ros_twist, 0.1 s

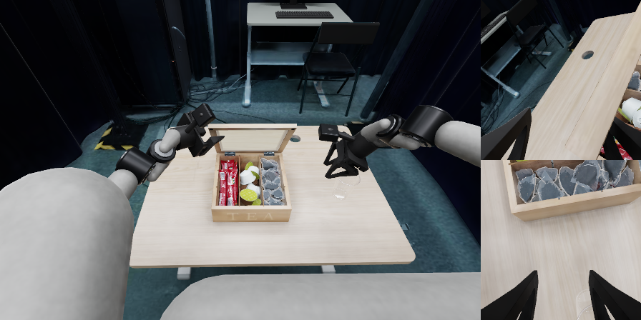R 496 -181 171, 8 48 -87, 98 -18 -1, 45. L 595 130 232, 67 -68 -30, -72 -50 -47, 59. Base. Camera 64 62 653, 70 0 -72, -1 -100 0

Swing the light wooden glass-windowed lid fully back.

right_twist: {linear: {x: 0.000, y: 0.000, z: 0.000}, angular: {x: -0.02, y: -0.01, z: -0.02}}
right_gripper: {position: 0.047}
left_twist: {linear: {x: 0.110, y: -0.017, z: 0.031}, angular: {x: -0.46, y: 0.33, z: 0.28}}
left_gripper: {position: 0.060}
cmd_vel: {linear: {x: 0.000, y: 0.000}, angular: {z: 0.00}}
